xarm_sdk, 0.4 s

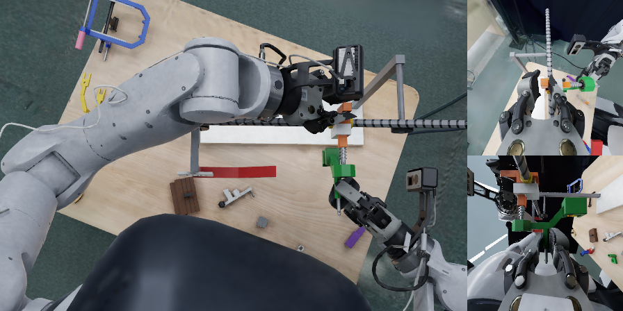R 326 -133 308, 37 93 2, 4 0 -100, 12. L 434 -89 386, 31 -81 -50, -93 -36 -1, 15. Camera 193 9 1092, 15 6 -99, 37 -93 0
right.set_servo_cartesian([325.9, -132.9, 308.0, -89.1, -2.2, -21.6])
right.set_gripper_position(87)
left.set_servo_cartesian([434.3, -88.8, 386.1, -178.9, -59.9, -70.0])
left.set_gripper_position(103)

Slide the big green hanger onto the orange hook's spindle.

right.set_servo_cartesian([333.8, -129.3, 308.5, -89.2, -2.1, -21.7])
right.set_gripper_position(0)
left.set_servo_cartesian([434.4, -88.9, 386.1, -179.0, -59.8, -70.0])
left.set_gripper_position(0)
